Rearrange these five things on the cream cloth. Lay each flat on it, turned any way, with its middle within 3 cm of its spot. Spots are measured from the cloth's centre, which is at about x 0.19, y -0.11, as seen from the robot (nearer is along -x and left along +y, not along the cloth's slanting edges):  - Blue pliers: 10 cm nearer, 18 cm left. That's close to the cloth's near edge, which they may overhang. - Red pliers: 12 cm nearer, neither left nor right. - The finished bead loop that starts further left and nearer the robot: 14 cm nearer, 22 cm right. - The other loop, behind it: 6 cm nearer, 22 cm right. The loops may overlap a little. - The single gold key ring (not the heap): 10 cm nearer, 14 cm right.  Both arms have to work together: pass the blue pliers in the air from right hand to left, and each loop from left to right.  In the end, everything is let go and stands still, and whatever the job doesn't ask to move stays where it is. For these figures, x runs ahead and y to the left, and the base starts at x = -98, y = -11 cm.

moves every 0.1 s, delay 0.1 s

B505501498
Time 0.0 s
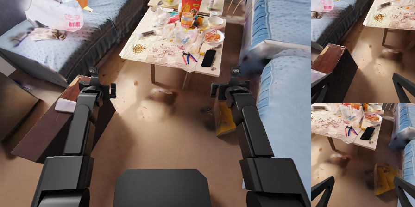C560 R581630347512553584599485495099e583607230 L439631350492555583599513501099e434607233

B510502498
L500502500 B515503497
B518504496
L499502500 B520505496
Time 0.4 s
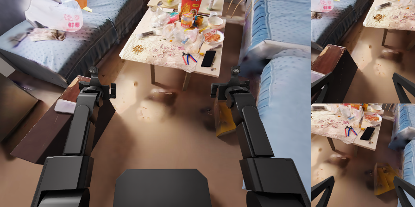C560 R581630348512553584599485495099e583607231 L439631352492555583599513501099e434607234

B520505496
B520505496
B520505497
B520505497
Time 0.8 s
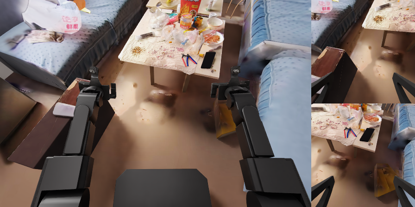C560 R581626353511553584599485496099e584603235 L439627355492555583599513501099e434603238

B520505496
B520505496
B520505496
B520505496
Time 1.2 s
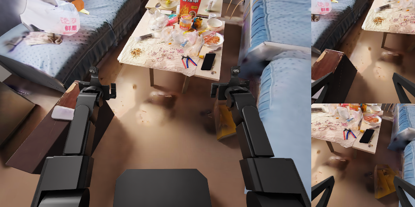C560 R580627353511553584599485497099e584604236 L438628354491555583599513502099e435604237

B520505496
B520505496
B520505496
B520505496
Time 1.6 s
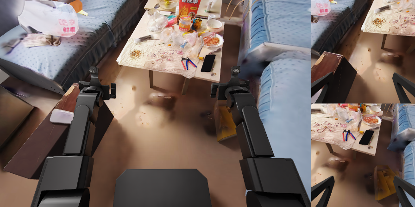C560 R577630350512553584599485495099e579607232 L435631353492555583599513501099e430607235

B520505496
B520505497
B520505497
B520505496
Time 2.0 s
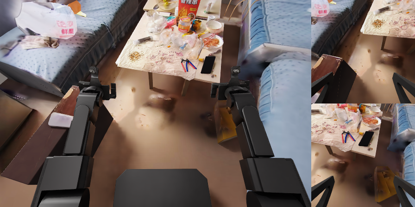C559 R575627357510553584599485497099e579604239 L433628357491555583599513503099e430604239

B520505496
B520505496
B519505496
B519505496
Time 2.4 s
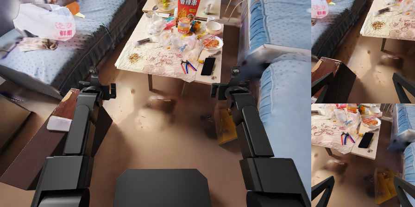C561 R580628349510553584599485497099e585605231 L438629350491555583599513502099e435605232

B519505496
B520505496
B520505496
B520505497
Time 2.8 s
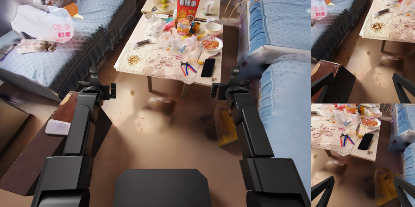C559 R577628353512553584599485496099e580605235 L435629355492555583599513501099e430605238

B520505497
B520506496
B520506496
B520505496
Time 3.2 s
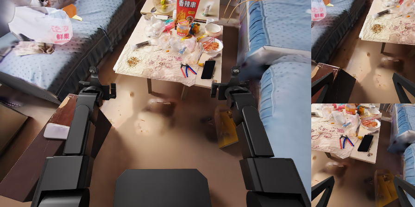C560 R578627353511553584599485496099e581604235 L436628355491555583599513501099e432604237

B520505496
B520505496
B520505496
B520505496
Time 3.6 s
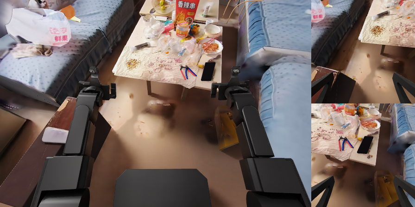C561 R578629351511553584599485496099e580606233 L436630353492555583599513501099e431606235

B520505496
B520505497
B520505497
B520505496
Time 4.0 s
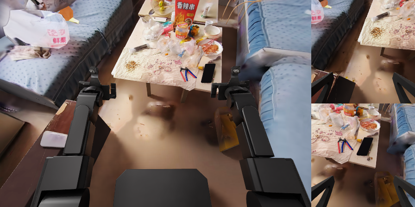C560 R579629348511553584599485496099e582606230 L437630349491555583599513502099e433606232

B520505496
B520505496
B519505496
B519506496
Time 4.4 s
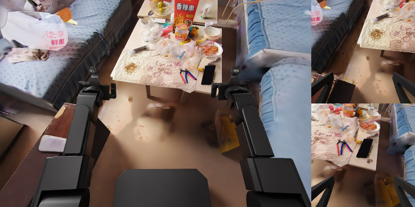C559 R578627353512553584599485496099e581604235 L436628355492555583599513501099e431604238

B519506496
B520506497
B520505496
B520505496
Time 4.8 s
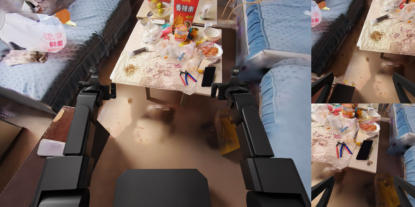C560 R577628354510553584599485498099e582605236 L435629353490555583599513503099e432605236

B520505496
B520505496
B520505497
B520505497
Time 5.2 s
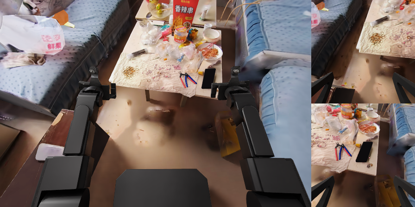C560 R578629352511553584599485496099e581606235 L436630355492555583599513501099e432606237

B520505496
B520505496
B520505496
B520505496
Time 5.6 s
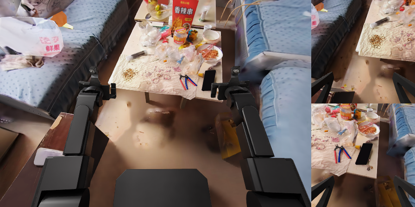C559 R579627353512553584599485496099e581604235 L437628355492555583599513501099e432604238

B520505496
B520505496
B520505496
B520505496
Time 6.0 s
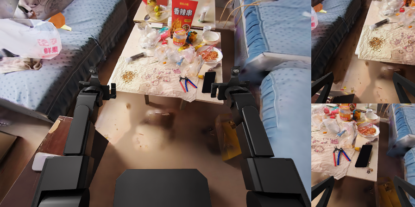C560 R578629352511553584599485497099e582606234 L436630353491555583599513502099e433606235

B519505496
B519506497
B519506497
B520506496
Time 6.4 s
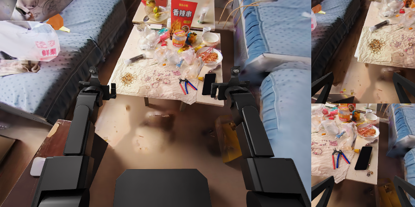C560 R578629351510553584599485497099e582606233 L436630352491555583599513502099e432606234

B520505496
B520505496
B520505496
B520505496
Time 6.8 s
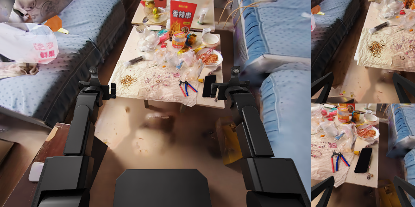C560 R580632352511553584599485496099e583609234 L438633353491555583599513501099e434609236

B520505496
B520505497
B520505497
B520505496
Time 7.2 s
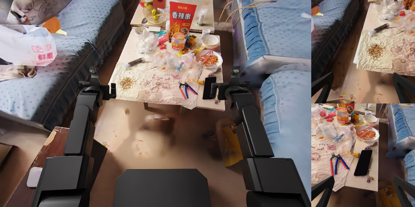C560 R578628353511553584599485496099e581605235 L436629355492555583599513501099e431605237

B519505496
B519505496
B519505496
B520505496
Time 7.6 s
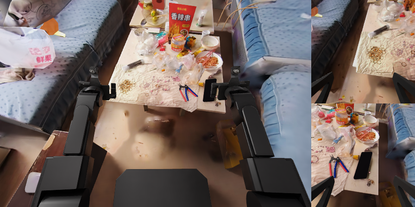C560 R575627352511553584599485497099e579604234 L433628353491555583599513502099e429604235

B520505496
B520506496
B520506497
B520506497
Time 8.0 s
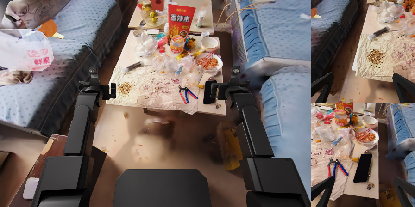C560 R578627352511553584599485497099e582604234 L436628353491555583599513502099e433604235

B520505496
B520505496
B520505496
B520505496
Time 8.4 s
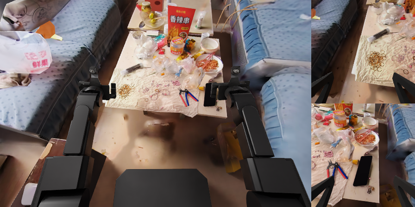C560 R575631353511553584599485497099e579608236 L433632355491555583599513502099e429608237

B520505496
B519505496
B519505496
B519505496
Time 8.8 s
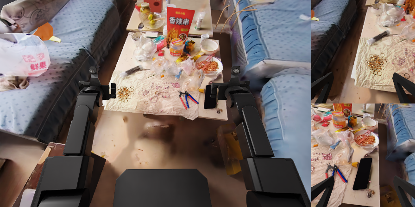C560 R580629353511553584599485496099e583606235 L438630355491555583599513501099e434606237

B520505496
B520505497
B520505497
B520506496
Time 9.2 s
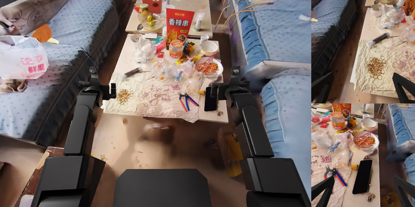C560 R579629349510553584599485497099e583606231 L437630350491555583599513503099e434606232

B520506496
B520506496
B520505496
B520505496
